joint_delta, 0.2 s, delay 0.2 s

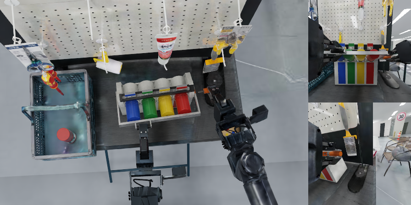R joints -21 -22 22 -71 -121 5 -19, 640 -203 177, 86 30 -42, -42 -5 -90, 18. L joints -29 15 -81 -94 -39 77 16, 511 33 220, 100 1 -9, -9 0 -100, 16. Camera 280 4 1603, 22 -1 -97, -4 -100 0

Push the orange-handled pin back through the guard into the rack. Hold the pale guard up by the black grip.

R502509505492507487497482 L500500502499500499501497
